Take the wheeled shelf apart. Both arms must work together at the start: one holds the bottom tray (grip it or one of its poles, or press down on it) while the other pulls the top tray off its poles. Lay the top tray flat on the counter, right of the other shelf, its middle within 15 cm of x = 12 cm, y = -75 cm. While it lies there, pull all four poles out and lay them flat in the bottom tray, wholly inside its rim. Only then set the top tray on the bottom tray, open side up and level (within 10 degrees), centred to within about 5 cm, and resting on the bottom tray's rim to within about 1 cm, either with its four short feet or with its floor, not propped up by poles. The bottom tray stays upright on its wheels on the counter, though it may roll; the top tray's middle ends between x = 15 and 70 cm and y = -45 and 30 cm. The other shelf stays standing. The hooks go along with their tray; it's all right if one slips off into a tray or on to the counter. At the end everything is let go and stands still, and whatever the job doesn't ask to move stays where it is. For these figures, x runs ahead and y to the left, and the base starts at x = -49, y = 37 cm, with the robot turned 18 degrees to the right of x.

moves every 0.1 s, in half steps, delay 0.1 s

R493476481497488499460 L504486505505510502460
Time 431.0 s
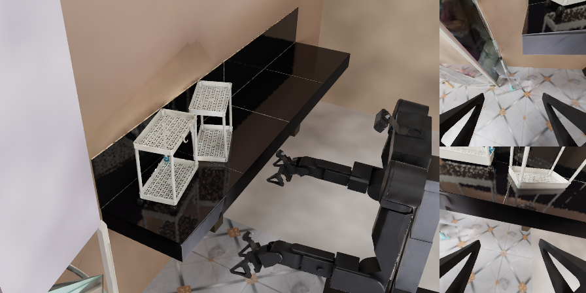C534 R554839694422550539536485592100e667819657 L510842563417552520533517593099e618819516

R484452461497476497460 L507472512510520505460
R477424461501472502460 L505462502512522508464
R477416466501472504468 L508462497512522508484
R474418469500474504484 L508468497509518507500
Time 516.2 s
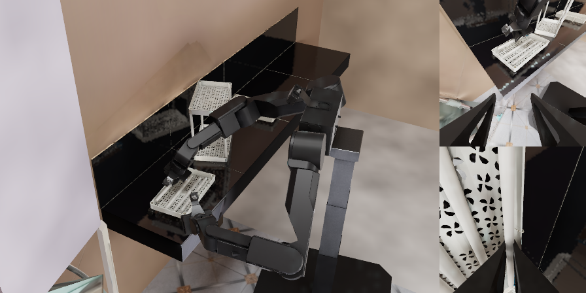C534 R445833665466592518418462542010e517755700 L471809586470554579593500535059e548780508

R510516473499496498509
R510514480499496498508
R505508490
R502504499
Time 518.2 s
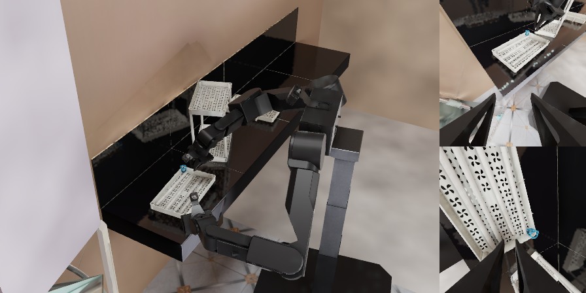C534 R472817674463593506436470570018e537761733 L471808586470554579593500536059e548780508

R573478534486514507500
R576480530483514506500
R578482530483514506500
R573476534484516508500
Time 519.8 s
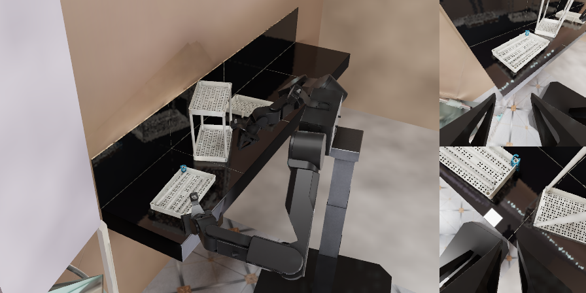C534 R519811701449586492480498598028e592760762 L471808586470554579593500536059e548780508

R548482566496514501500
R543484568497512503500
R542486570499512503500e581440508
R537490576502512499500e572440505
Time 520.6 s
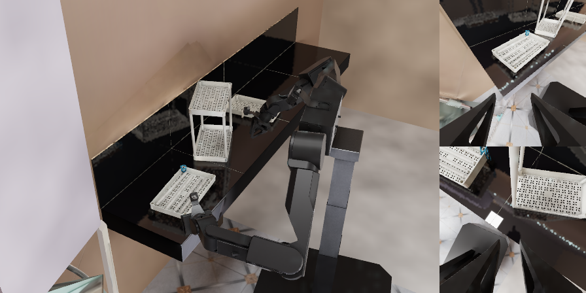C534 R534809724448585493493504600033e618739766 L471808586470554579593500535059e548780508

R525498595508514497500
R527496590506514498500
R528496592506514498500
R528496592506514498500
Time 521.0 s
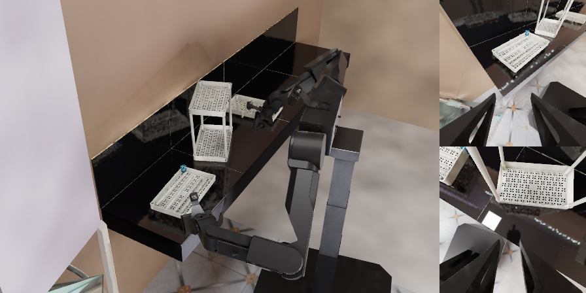C534 R538810738448586497499504600033e624729765 L471808586470554579593500535059e548780508

R527496594505514496500
R529496594503514497500
R529494594506514498500
R533498594507514495500
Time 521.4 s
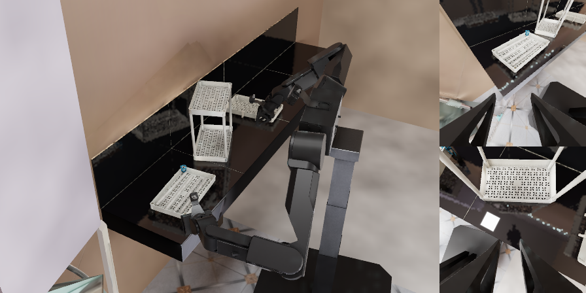C534 R542810752449586500506504600033e627722764 L471808586470554579593500535059e548780508

R532498591503514497500
R528498592503514497500
R527498596505516496500
R521498596505516496500
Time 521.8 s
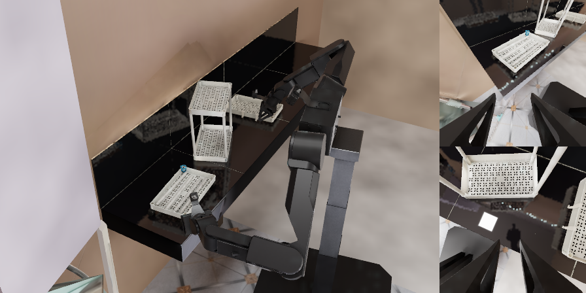C534 R546811766450587503512504599033e628719763 L471808586470554579593500535059e548780508

R516500594505516496500
R508500595506518498500
R498502590504518499500
R482504581501516502500
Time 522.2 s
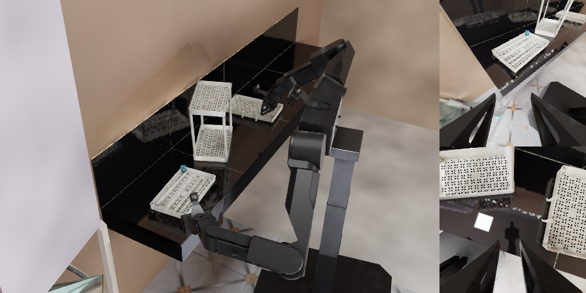C534 R551814784455589510523500597033e628721763 L471808586470554579593500535059e548780508

R472506578499516503500
R465502580501516504500
R461500583504518505500
R458504578503518503500
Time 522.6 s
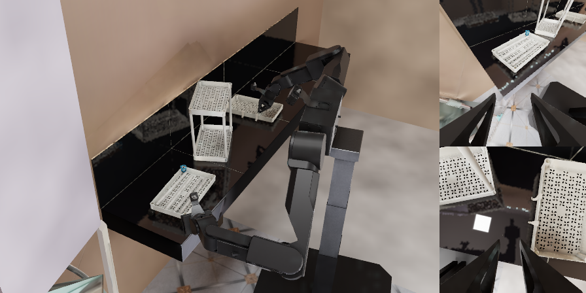C534 R547818797458590513532501595033e624729765 L471808586470554579593500535059e548780508

R456504575501516504500
R465494550502512506500
R470494549504512505500e484538502
R474494547503510501500e481538500
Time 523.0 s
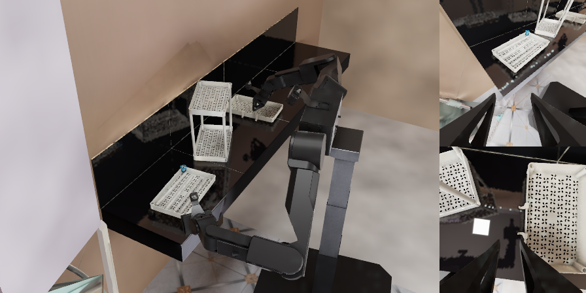C534 R542820807461590518538499592033e619738766 L471808586470554579593500535059e548780508

R469504545499512504500
R481506526499508503500
R478488527501506504500
R483484529501506504500
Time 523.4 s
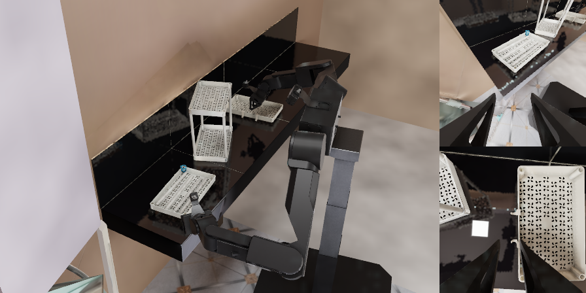C534 R540823812462591519543499590033e615743766 L471808586470554579593500535059e548780508

R476488528502506506500
R477494519499506504500
R479490518501504504500
R479488520501504504500
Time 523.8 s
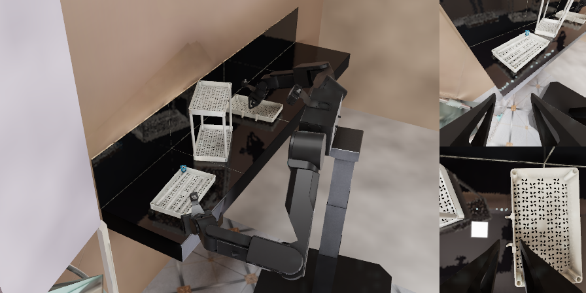C534 R539824816463591520546499589033e613745766 L471808586470554579593500535059e548780508

R481488519501504504500
R479488520501504504500
R483488512
R484484508500502506500
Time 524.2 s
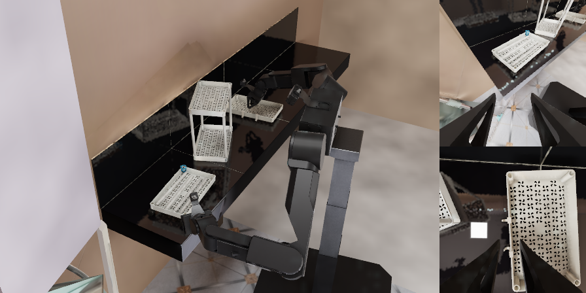C534 R538825818464591521547498588033e611747766 L471808586470554579593500535059e548780508

R487484505
R489486504
R489486504
R489486504
R489486504
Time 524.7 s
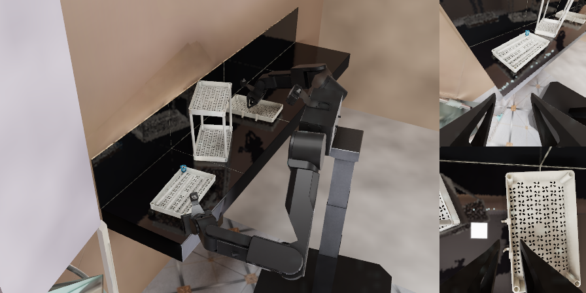C534 R537825819463591521547499588033e610747766 L471808586470554579593500535059e548780508

R492490503
R496496501
hold
hold
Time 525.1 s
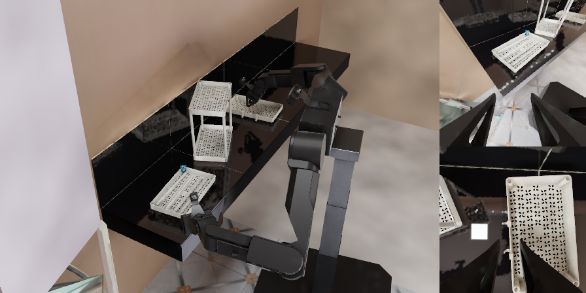C534 R536823819462590521548499588033e610747766 L471808586470554579593500535059e548780508

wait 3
R495522498500496500500
R492544496500492500500
R492564494499492498500
R499570496499494496500
R505562502
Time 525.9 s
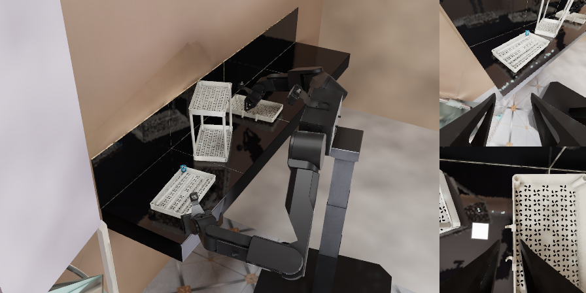C534 R533832817459590518542501591033e605752765 L471808586470554579593500535059e548780508

R509556507
R510534505
R510516503
R507502502
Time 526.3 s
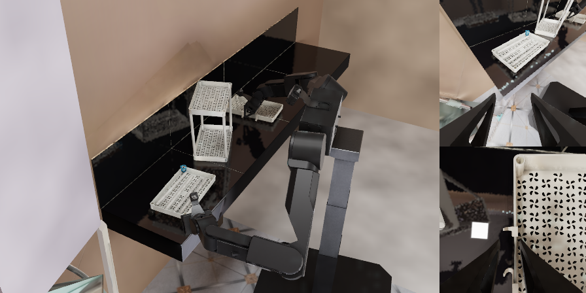C534 R533839818460590518542501591033e601756764 L471808586470554579593500535059e548780508

R508502504
R507502502501498497483
R508502504503500497483
R506500504502500499490
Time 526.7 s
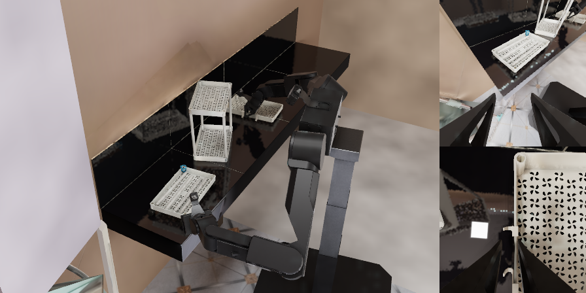C534 R534839818461590518543500591015e601756764 L471808586470554579593500535059e548780508

hold
hold
hold
R502502499499500498485
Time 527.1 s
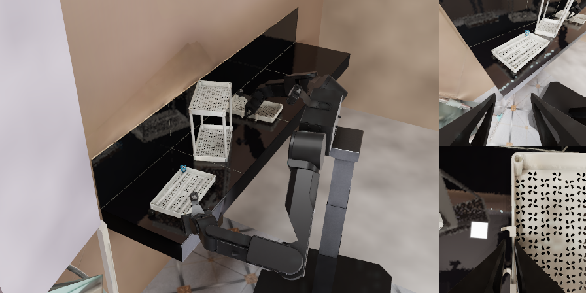C534 R534839818460590518542500591015e601756764 L471808586470554579593500535059e548780508

R502502499499500498485
R500500500500500500495
hold
hold
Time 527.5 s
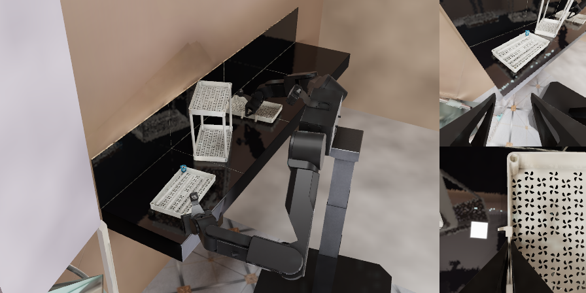C534 R534839818461590518542500591004e601756764 L471808586470554579593500535059e548780508

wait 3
R500498500
R500494500
R500488500
R501482504
R501474504
R499466503
R496456501
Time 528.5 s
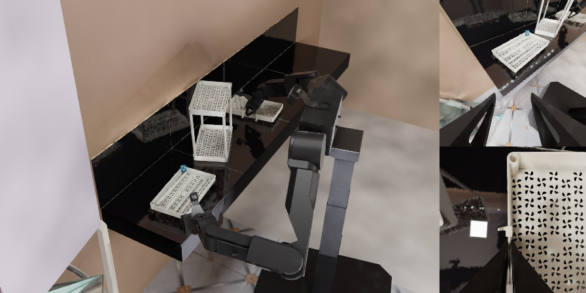C534 R535837818462591518542499591004e603754765 L471808586470554579593500535059e548780508

R494450502
R494442502
R492434503
R491448503502498506497
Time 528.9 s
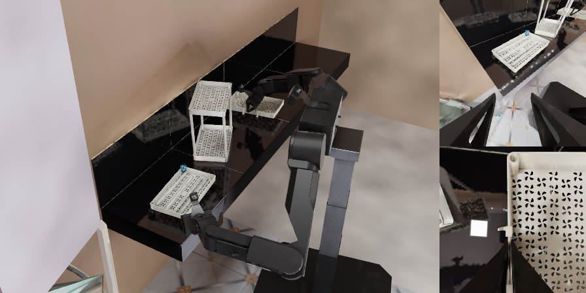C534 R535832818463591518542499591004e605751765 L471808586470554579593500535059e548780508

R489466504502498506497
R491486499
R491488499
R491488499
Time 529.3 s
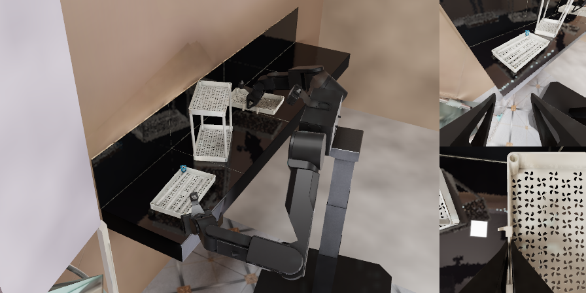C534 R535828818462591518542499591004e607749766 L471808586470554579593500535059e548780508

R491488499
R492488501
R494490502
R499494503
R503496501
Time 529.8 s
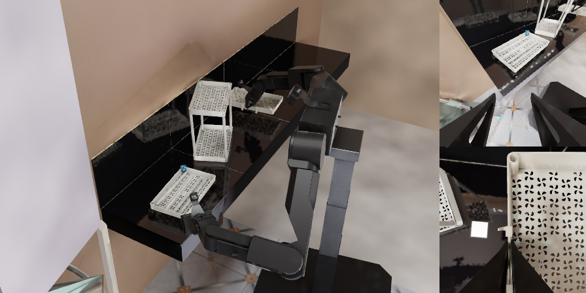C534 R534827818461590518542500591004e607749766 L471808586470554579593500535059e548780508

R503498503
hold
hold
hold
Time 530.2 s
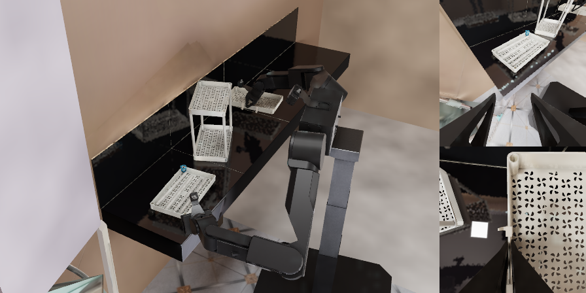C534 R534826818461590518542500591004e608747766 L471808586470554579593500535059e548780508

hold
R501466502
R500432500
R494386502
R492368501504498505497
R490368495504498505497
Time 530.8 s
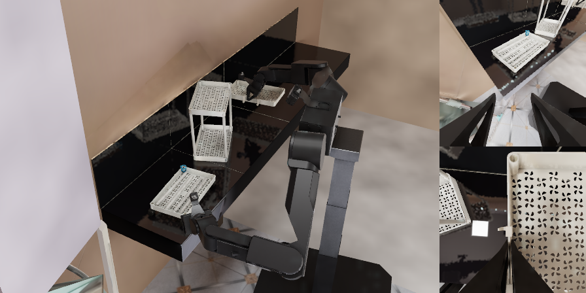C534 R536809819463591519543499590004e612742766 L471808586470554579593500535059e548780508

R486372490
R486374490
R487372492
R490372495
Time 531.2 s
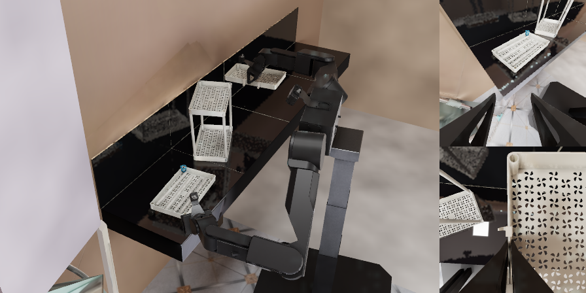C534 R535785819463591519543499590004e617734766 L471808586470554579593500535059e548780508

R490370497
R485382482501494504497
R479396465501490504497
R472434444501484504497
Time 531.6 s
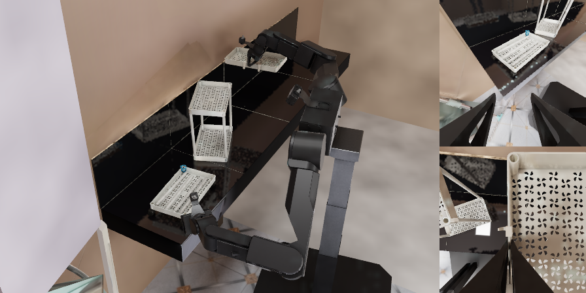C534 R534762816462591517541501591004e619731766 L471808586470554579593500535059e548780508

R465462430503480503497
R468490420502478499497
R472498421502478499497
R477504423501478497497
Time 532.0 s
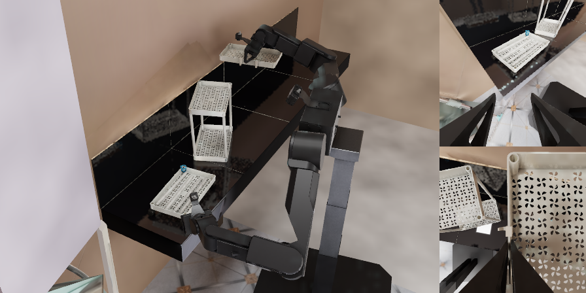C534 R529756805458590514532500595004e619730766 L471808586470554579593500535059e548780508

R479510421501478497497
R476512419501478497497
R478512419501478496497
R476512419499480496497
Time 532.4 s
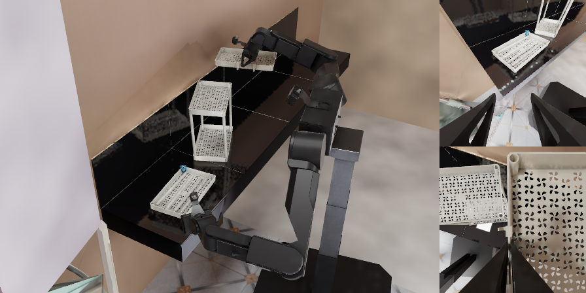C534 R524755792456589509519500598004e620730766 L471808586470554579593500535059e548780508

R473514416499478498497e490494501
R470516413499476498497e484494503
R471510413501476497497
R468500414500478500497
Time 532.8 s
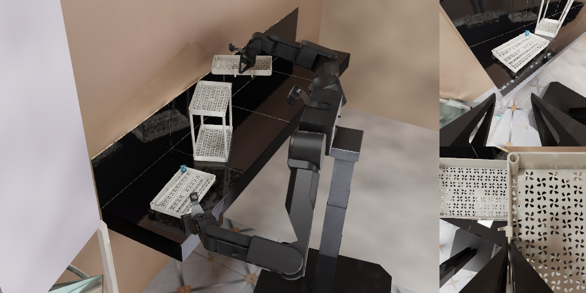C534 R521757777457590503507500600004e618730766 L471808586470554579593500535059e548780508

R466504410500476500497
R460506404500474500497
R462506405500474500497
R463504407498474501497e460498506
